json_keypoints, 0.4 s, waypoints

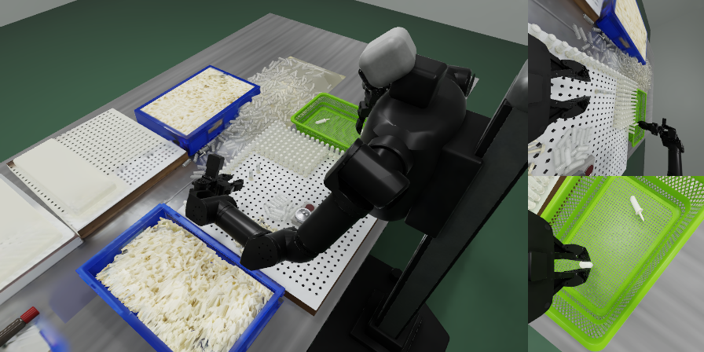R 285 -530 3, 2 -3 -100, -82 -57 0, 14. L 510 104 85, 14 -86 -50, -99 -16 0, 35. Camera -124 772 1075, 41 -55 -73, -80 -60 0
{"right": {"points": [282.2, -526.0, 122.9, 298.8, -519.9, 2.9, 270.7, -539.6, 3.0]}, "left": {"points": [492.9, 206.3, 144.5, 482.4, 99.2, 84.6, 537.1, 108.2, 84.5]}}

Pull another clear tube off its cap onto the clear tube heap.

{"right": {"points": [282.2, -515.4, 137.0, 310.1, -510.3, 17.8, 269.8, -539.5, 17.5]}, "left": {"points": [493.1, 206.4, 144.3, 482.0, 99.3, 84.4, 537.5, 108.3, 84.4]}}
